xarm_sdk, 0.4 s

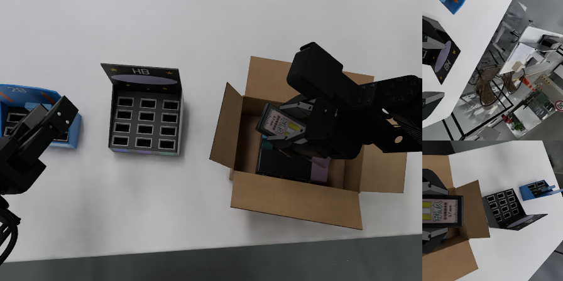R 488 -83 222, 16 54 -82, 92 -39 -7, 45. L 500 238 261, 84 -40 -37, -6 -74 67, 59. Camera 326 28 803, 24 -1 -97, 0 -100 0
right.set_servo_cartesian([487.7, -82.8, 222.0, -174.9, -34.2, 64.3])
right.set_gripper_position(360)
left.set_servo_cartesian([499.6, 238.4, 261.4, 119.0, -40.4, 44.5])
left.set_gripper_position(468)

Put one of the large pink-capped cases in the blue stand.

right.set_servo_cartesian([492.0, -69.3, 255.3, -167.1, -47.3, 48.8])
right.set_gripper_position(252)
left.set_servo_cartesian([489.8, 208.3, 272.5, 104.4, -31.3, 54.6])
left.set_gripper_position(476)
